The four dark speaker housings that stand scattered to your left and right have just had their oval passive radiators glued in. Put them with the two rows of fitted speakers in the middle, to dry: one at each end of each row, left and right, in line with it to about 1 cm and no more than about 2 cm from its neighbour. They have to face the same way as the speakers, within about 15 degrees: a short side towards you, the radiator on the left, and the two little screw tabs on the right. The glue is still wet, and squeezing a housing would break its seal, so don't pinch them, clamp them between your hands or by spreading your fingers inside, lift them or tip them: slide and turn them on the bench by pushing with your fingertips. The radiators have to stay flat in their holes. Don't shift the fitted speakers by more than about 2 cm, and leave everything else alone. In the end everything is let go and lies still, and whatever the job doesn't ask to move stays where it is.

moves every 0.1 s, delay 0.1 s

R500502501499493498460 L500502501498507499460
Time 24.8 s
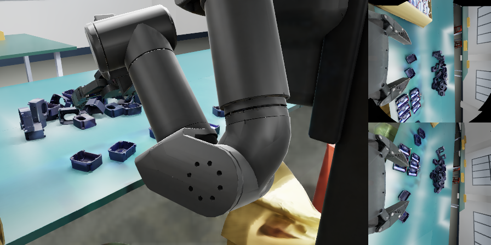C522 R545563537429558540551503586108e629550447 L448563440453558566581498559109e514551337

R501504503498486495460 L500503502496515497460
R504504508498483493460 L494503501494517498460
R503505509498483494460 L492503502494517499460e440474478
R503506510499484494460 L494505504494518499460e439463473
R502507509499484493460 L492508502493517500460
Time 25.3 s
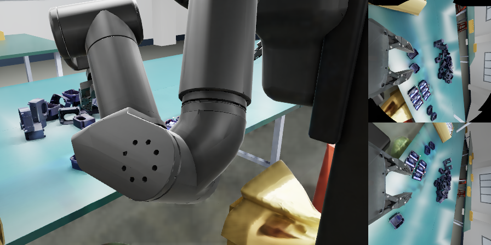C522 R545565538426565518527503596055e637544462 L449565442475565572594497535058e495544332

R501508509500483493460 L498508505493518499461
R501509509500482493470 L498509506493518499474e452458491
R502511509500483493483 L497509506494518500486e454457495
R501511510500483493494 L497511505493518500495
R500511509500483493500 L498512507493518501500
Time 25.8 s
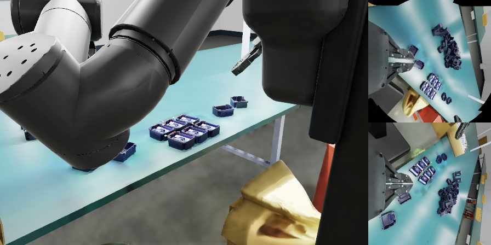C522 R545570541432573496497502600003e643533480 L449569444499573568600497504013e471525327

R500511510501483493500 L497511509493518502500
R500512510502483494500 L498511509493518501500
R500512511502483494505 L498510510494518502500
R500513511502483493505 L497510511495518503500
R500512512503483493505 L499511511494518502500
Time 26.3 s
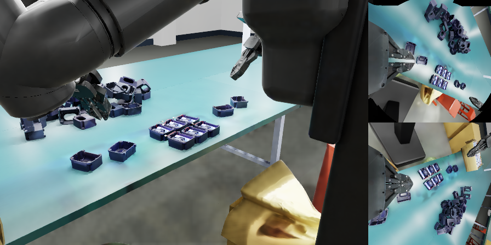C522 R545575545444580478466502594001e640523495 L448575448518581556596498472012e457515335

R499512511503483494500 L499511512494517502500
R499512512503483495500 L500511514495518503500
R498512512504483495500 L500512514495518504500
R497511512504483495500 L500512513495518504500
R496511511504483495500 L500512513496518503500
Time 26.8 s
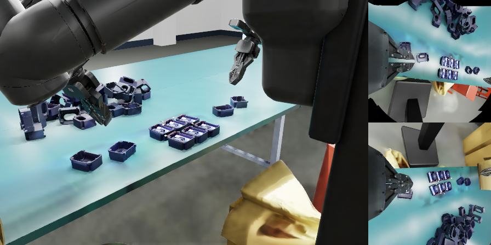C522 R545582550462587468439502579001e630519506 L448582454529587539582498443012e451516348

R495511511505483496500 L499512513496518504500
R495510511505483497500e473498515 L499512513496518505500
R495511511505483497500e473496515 L500511514496518505500
R497511511505483496500 L500512513496517505500
R496511510505483497500 L500512513496518505500
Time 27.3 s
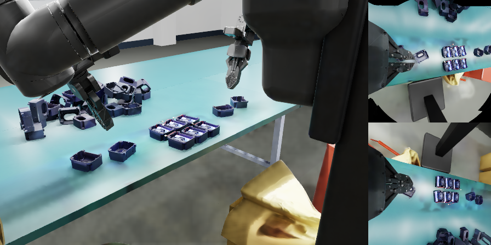C522 R544588554479592466417502556001e617519513 L448588459532592522559499420012e448518362

R495510510506484498500 L500512512497518505500
R495510509506484498500 L500511512498518506500
R496510508506483498500e472491510 L500511511498518506500
R496510508505483498500e471489510 L500510512498518506500
R498509509506483498500 L500510511498518506500
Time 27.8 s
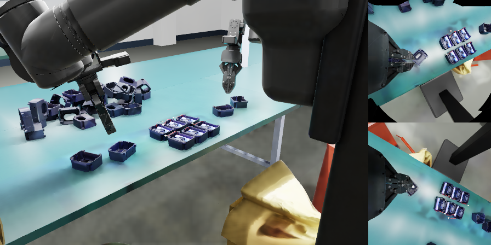C522 R542595558492596472404501529001e603518517 L448594465528596508530499405012e448519376

R495508508506483499500 L500509511498518506500
R496507507506483499500 L500509510499518506500
R495507507506483500500 L500508510500518506500
R496506507506483501500 L500508509500517506500
R497504505506485501500 L501506509500516506500
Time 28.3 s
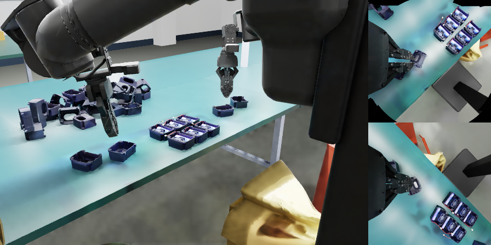C522 R541600561501598482400501497001e588514520 L449599469519598499498499400012e449518387

R498501504504491500500e491492502 L500504506500511504500
R499503502503491500500e492493502 L500503505501509504500
R499503503504489500500 L499503505501511504500
R499502503504488500500 L502503506501512504500
R498503502505487501500 L500503506502513505500
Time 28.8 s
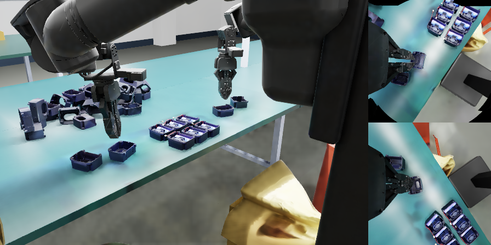C522 R540602563503599489403500478001e583510521 L449602472511599496477499403012e450517393

R498503503505485502500e508498502 L501504505502516505500
R500503501504489501500 L501502504501511503500
R501500500502496500500 L500500503501504501500
R500500500
Re498498500
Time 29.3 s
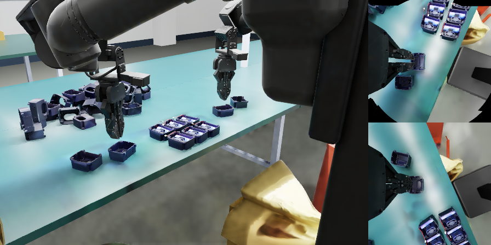C522 R539603563502600496407500462001e584509521 L450603474505600497461500408012e450516396

hold
hold
hold
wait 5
R502506494 L506506497
R504512487 L513513495
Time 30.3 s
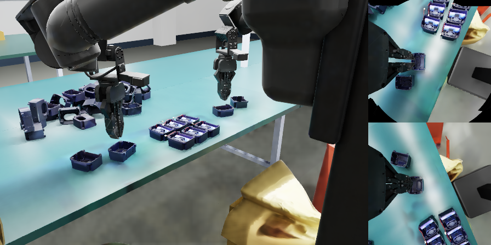C522 R539603563502600496407500462001e585509521 L449603474505600498461500408012e450517395

R506519487 L514520493
R504521491 L510521493
R502517493 L506518493
R502515492 L506516493
R502511490 L508511492
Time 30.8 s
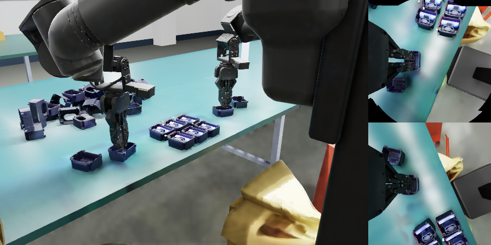C522 R541610559502600496407500463001e590513520 L453610471504600498461500408012e451520393

R501507489 L509508491
R502504486499503500500 L512504491499492500500
R503502484499508500500 L514503491499484500500
R505502480500512499500 L518501493500481499500
R505503476500514499500 L519501493500481499500
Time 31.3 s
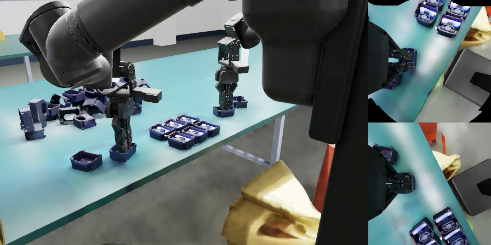C522 R541612554501600496404500471001e598516518 L457613468504600498475499403012e452523388

R503504473499515500500 L520501495500481498500
R503503474499515500500 L520501495500481498500
R501502475498515500500 L519501496500480497500
R499502477498516500500 L520501497500481496500
R498502479497516500500 L521501499500481495500
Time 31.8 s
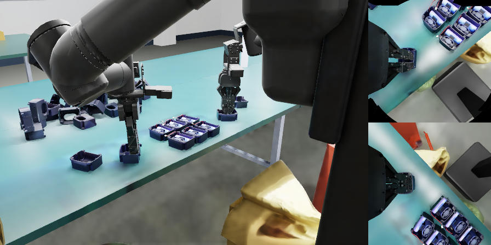C522 R541612544500600495400500499001e613520514 L464613466506600500511500401012e455529382

R497501479496515500500 L523500501501481495500
R496501482496516500500 L524500503501481495500
R494501482497516500500 L524500504501481495500
R493501483497515500500 L524500506502481495500
R492500483496515501500 L524500507502481495500
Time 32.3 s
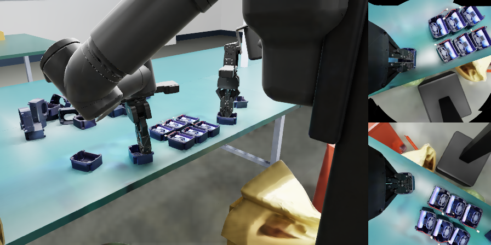C522 R539612536497599490404500529001e618522511 L473613467512599505545500411012e461536382

R491500484496516502500 L525500509502481496500
R490500484497516502500 L525500512503481496500
R489501484497514502500 L524500513503484496500
R488500484497511502500 L521500512502487497500
R490500487498508501500 L518500510501490497500
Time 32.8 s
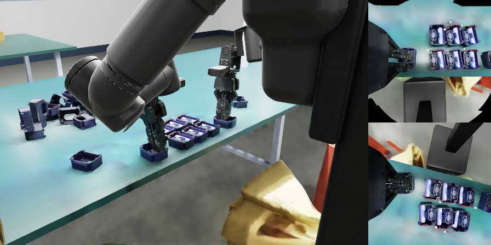C522 R534612529492599486416500554001e620525508 L482613473514598514571500429012e469542385

R493500491499505501500 L513500507501494498500
R494500493 L508501505500496499500
R495500494499502501500 L508501505
R494500493 L509500506500498499500
R495500494 L507500506
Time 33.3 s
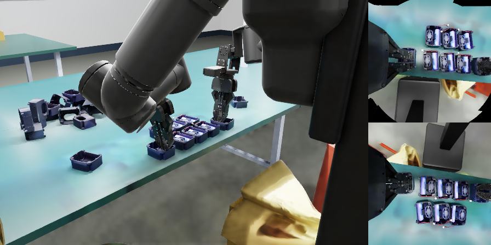C522 R531612526489598486420500560001e619528507 L487613476514598516577499436012e473545389

R495500494500501500500 L507500506501499499500e509505503
R496500494 L507500505e510505503
R495500494499501500500 L509501503500498498500
R497500496 L506501502
R498500498 L504500501
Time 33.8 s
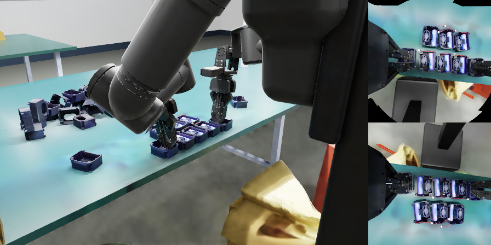C522 R529612524489598485422500562001e618529506 L489612478514598517578500437012e476546391

L503500500
L503500500
L503500500
L503500500
L502500500
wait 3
R503495501 L498496498
R505490503 L496491497
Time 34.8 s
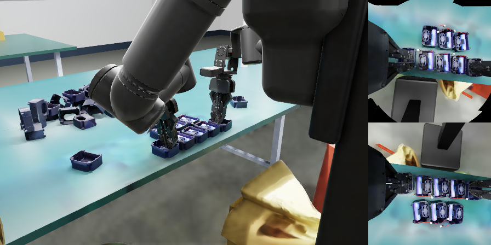C522 R529612524489598485421501562001e618529506 L490612478515597517578499438012e476546391

R505479505 L493479496
R504472505 L492470497
R508477516500506502500 L481475494501498501500
R513485526499512503500 L469484490501496501500
R516492526499512501500 L468491488501495501500
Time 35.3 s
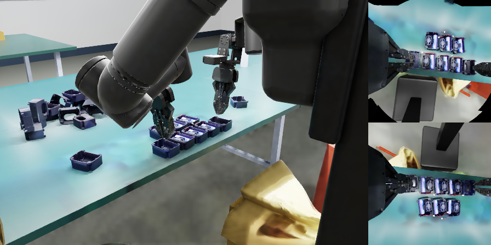C522 R532603528487598484425500566001e621525508 L485603475515597517580498440012e471543389

R517493527499510501500 L472491490501496501500
R517493530499510502500 L473493488501497500500
R520492535500511501500 L470493487501497500500
R513495521500506500500 L480496492
R512496521500506501500 L481496493500498500500
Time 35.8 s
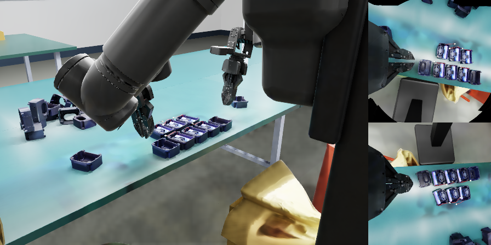C522 R540599541482597485438500578001e626520508 L472599470514597520583499445012e465540381

R515496526499507502500 L477496490500498500500
R520495535500509501500 L468495487500496500500
R513497522500505500500 L480498491
R512498521500505501500 L480499492501498500500
R514498527500507502500 L476500489501498500500
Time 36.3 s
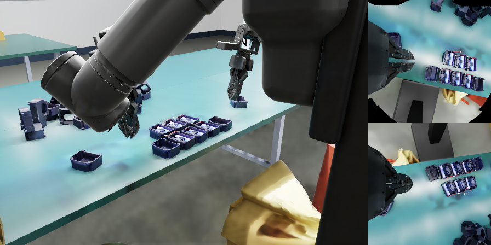C522 R546598552479597486446501584001e628518509 L462598466514597521585499448012e463539376

R520498536500509501500 L466499486500496501500
R512499521500505501500 L479500491
R511499522500506501500 L479501492
R514501527500507502500e495505500 L475503489500498500500
R518502534500509502500e492506501 L466503486501496501500
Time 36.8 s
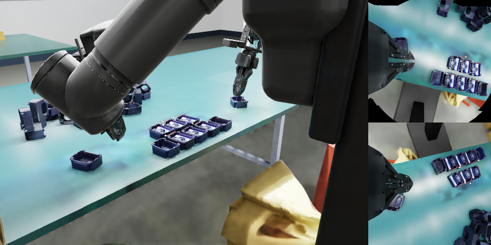C522 R553598565476596488456500590001e627517510 L451598461514597521587499450012e461537371

R517504533499510502500 L468504486501496500500
R517504533500510502500 L470506486500496500500
R514503530500509502500 L472505488500496501500
R510502521500506502500 L480504491
R507502516500506502500 L482503492500498500500
